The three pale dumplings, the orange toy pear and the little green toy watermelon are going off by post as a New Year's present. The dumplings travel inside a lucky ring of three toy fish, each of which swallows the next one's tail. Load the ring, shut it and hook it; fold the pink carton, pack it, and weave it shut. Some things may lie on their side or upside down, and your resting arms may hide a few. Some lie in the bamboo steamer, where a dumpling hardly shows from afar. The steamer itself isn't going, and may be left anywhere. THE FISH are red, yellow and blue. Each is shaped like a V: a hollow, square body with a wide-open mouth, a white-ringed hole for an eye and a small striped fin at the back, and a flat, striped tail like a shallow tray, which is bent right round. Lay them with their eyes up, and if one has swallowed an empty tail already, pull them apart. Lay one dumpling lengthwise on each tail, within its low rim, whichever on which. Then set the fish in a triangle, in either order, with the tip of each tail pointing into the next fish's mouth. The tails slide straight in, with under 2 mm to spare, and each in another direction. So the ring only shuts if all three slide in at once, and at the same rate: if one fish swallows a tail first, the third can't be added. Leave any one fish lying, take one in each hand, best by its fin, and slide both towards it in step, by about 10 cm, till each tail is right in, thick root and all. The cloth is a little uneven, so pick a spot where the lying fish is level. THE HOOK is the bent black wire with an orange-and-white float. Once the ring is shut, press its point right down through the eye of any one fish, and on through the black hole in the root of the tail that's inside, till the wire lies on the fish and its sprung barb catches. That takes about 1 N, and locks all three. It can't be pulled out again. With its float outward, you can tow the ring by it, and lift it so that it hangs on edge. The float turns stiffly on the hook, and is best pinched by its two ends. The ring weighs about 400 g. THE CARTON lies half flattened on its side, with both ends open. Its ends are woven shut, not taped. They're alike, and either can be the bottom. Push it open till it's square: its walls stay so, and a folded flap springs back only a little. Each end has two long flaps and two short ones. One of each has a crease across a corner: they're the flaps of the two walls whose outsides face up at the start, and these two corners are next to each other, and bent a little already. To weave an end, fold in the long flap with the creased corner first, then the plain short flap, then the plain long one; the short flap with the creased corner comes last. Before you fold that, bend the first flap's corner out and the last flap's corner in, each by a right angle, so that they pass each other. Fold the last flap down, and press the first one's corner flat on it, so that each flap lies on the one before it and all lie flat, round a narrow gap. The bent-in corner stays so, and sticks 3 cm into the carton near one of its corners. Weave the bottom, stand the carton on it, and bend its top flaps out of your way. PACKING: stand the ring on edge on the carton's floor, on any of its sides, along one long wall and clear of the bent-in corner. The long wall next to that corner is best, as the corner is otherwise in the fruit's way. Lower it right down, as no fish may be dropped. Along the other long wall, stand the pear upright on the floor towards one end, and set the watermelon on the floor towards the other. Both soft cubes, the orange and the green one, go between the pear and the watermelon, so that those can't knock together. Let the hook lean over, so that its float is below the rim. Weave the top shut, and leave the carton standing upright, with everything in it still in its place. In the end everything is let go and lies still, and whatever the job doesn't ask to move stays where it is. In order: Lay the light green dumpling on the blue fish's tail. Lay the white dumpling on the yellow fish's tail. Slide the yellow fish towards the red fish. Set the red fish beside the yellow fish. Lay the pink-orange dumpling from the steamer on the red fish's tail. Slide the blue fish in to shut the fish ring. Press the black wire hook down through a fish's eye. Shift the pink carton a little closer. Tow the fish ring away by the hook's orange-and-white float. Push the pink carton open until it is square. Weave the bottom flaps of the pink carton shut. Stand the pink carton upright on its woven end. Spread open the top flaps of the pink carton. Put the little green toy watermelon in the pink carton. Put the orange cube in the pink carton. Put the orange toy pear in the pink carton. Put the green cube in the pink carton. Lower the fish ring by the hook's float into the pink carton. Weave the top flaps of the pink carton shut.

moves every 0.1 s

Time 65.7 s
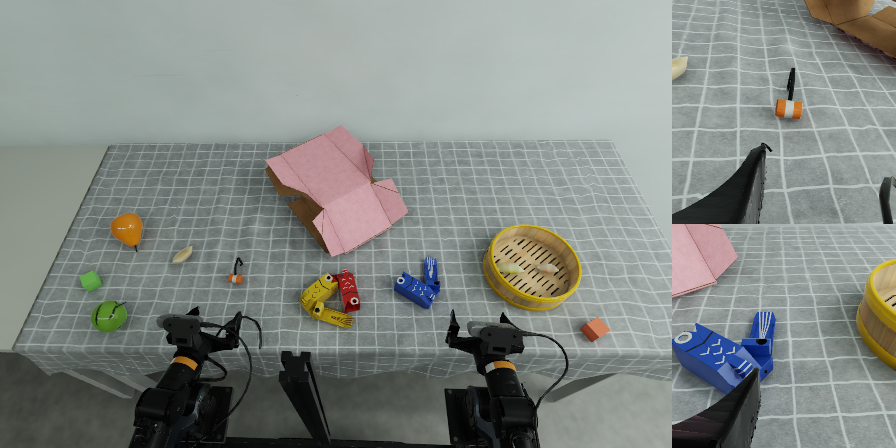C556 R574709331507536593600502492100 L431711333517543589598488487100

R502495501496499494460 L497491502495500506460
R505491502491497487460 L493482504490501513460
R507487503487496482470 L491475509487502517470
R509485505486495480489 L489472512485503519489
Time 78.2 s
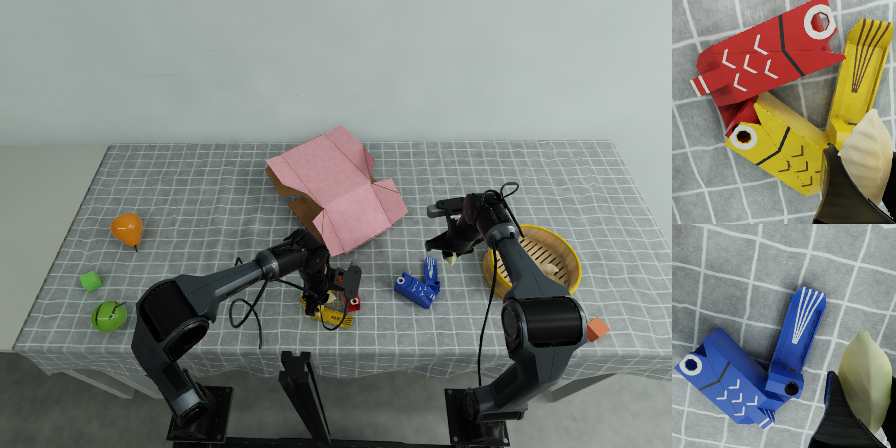C556 R565712369499599512599500515020 L490719343503600503478503403023

R493514501496512500490 L524508481498510502490
R494513501496511499490 L522507483498508502490
R497509502498508499490 L516503489499506501490
R497508502498508499490 L509500495500503501490
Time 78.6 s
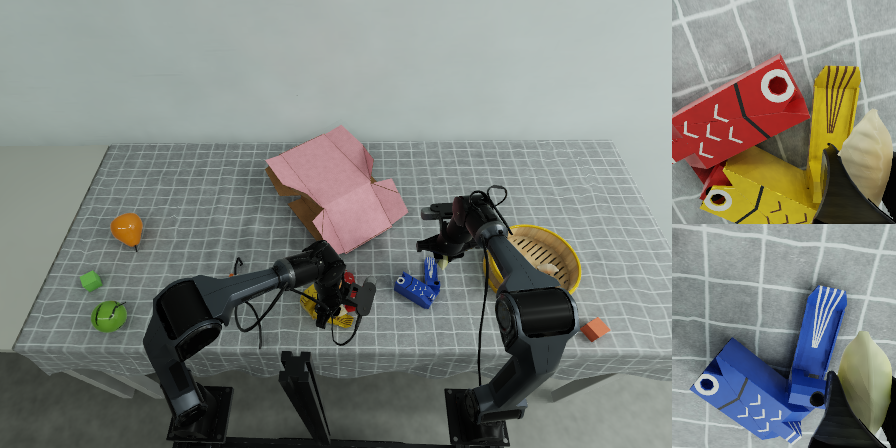C556 R562716368499600507600501505020 L495722338500600501469501405023

R498508502498508499490 L505497499
R497509502498508499490 L503496501
R498508502498508499490 L502495502
R499507503498507499490 L502495502
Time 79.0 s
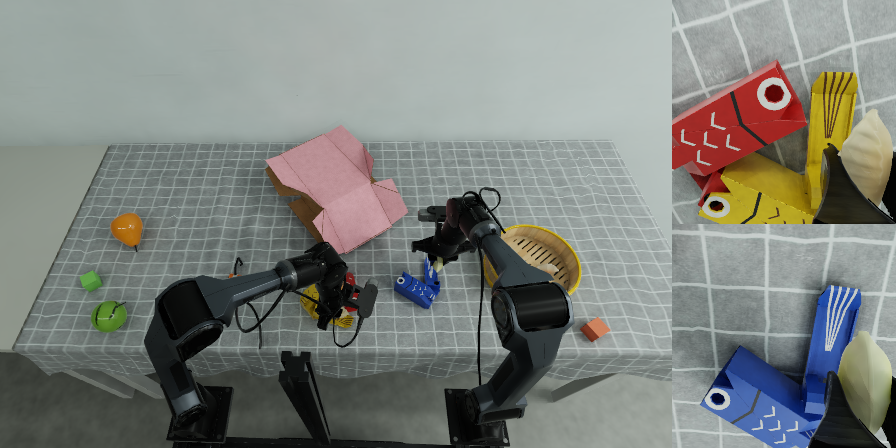C556 R559720368499600503600501498020 L496722337500600501468501405023

R499506503498506499490 L502496501
R499506503499506499490 L501496501
R498504503499506499490 L501496501
R500501504500504500490 L501496501
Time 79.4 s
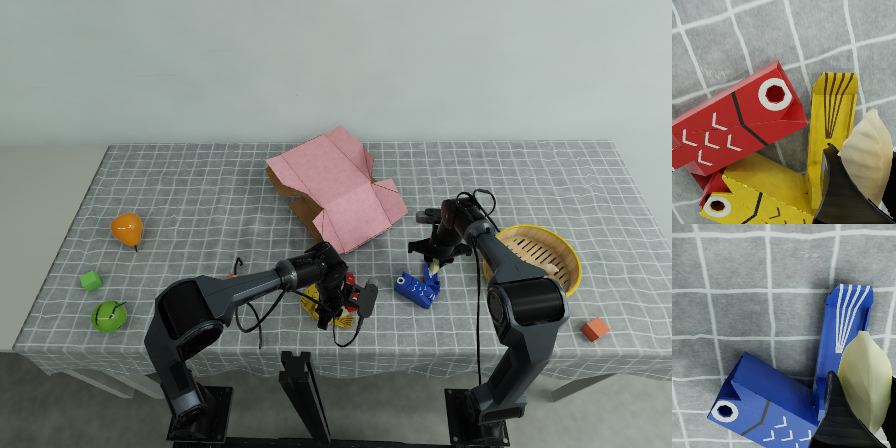C556 R558722367499600500600501493020 L496722337500600501468501405023

R502500504 L501496501
R503498504 L501496501
R504497504 L501497501
R504497504 L501498500
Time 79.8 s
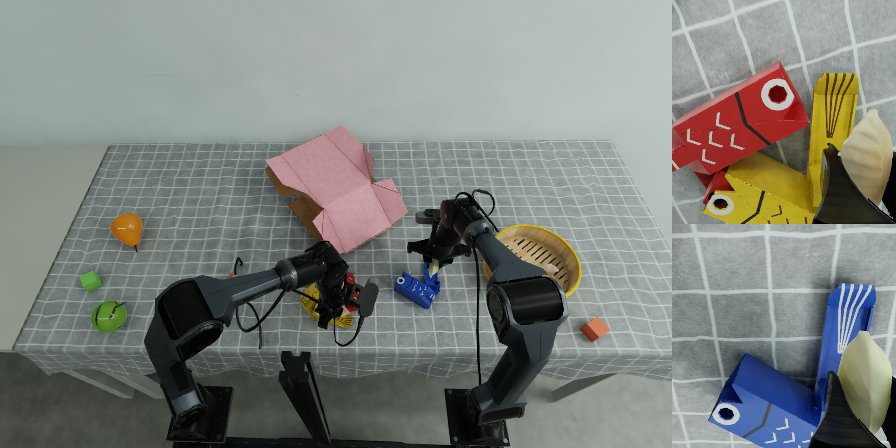C556 R558723367500600500600500492020 L496722338500600501468501405023

R504497504
R503497504
R503497504
R503498504
R503498504
R502498504
R502497504
R503498504
R505508506500503499490 L500507501507500498490
R506517508498504499490 L500513502513500497490
R506516508498504499490 L500512502513500497490
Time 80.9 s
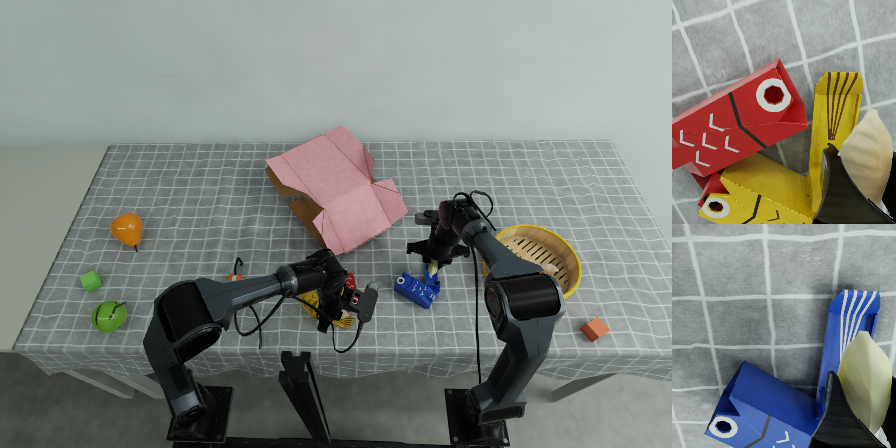C556 R558726368500600498600500491020 L496725337499600507468507405023

R506515506499503499490 L502512503512500496490
R505512506 L502511503510500496490
R505511505 L502512502509500496490
R505508503 L501508502507500497490
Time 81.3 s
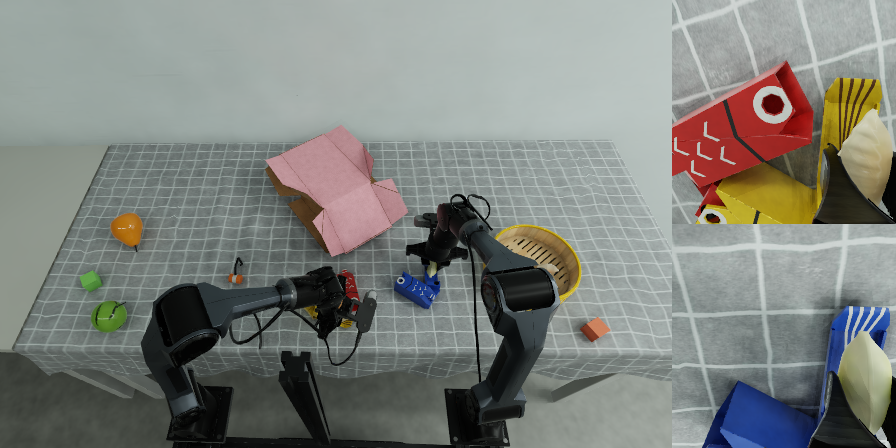C556 R558730369500600498600500490020 L496729338501598517468517407023

R505507502 L501505502504500497490
R505506502 L501505501502500497490
R505507502 L501507500
R505506501 L500507500
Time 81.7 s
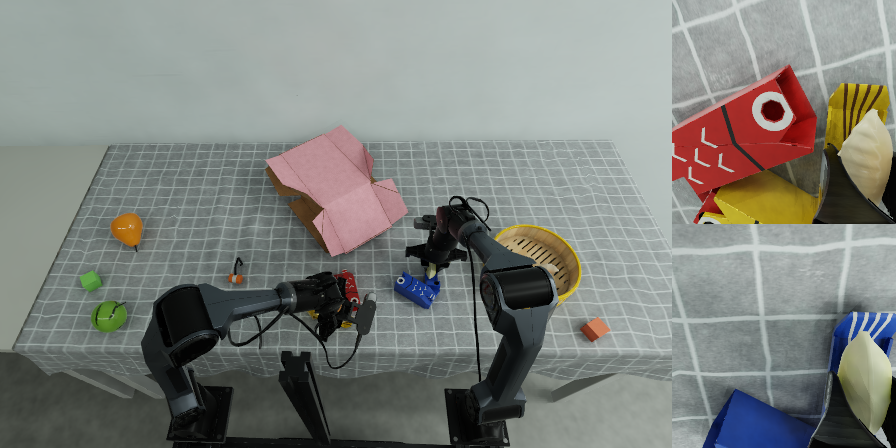C556 R558732369500600498600500490020 L496731338503598520469520407023

R505506501 L500508500
R505507501 L499509500
R505505502 L499508500
R505503502 L499506500
